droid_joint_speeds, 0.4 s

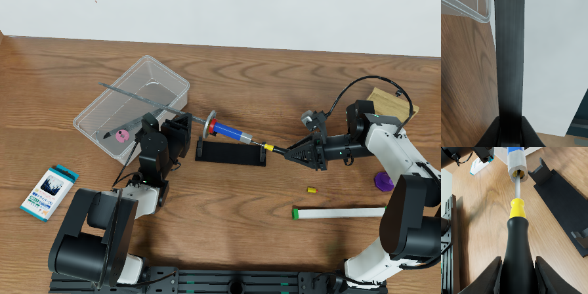R joints -3 103 67 -59 -63 -52, 306 -117 166, 2 89 -45, 73 -32 -60, 24. L joints -12 91 24 54 9 -88, 397 146 162, 92 -33 -22, 20 -9 98, 14. Camera -23 57 933, 41 0 -91, 4 -100 2

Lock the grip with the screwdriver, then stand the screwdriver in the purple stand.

[-0.01, 0.20, 0.09, -0.34, -0.10, -0.04, 0.88, 0.02, 0.50, -0.05, 0.96, -0.01, -0.06, 1.00]
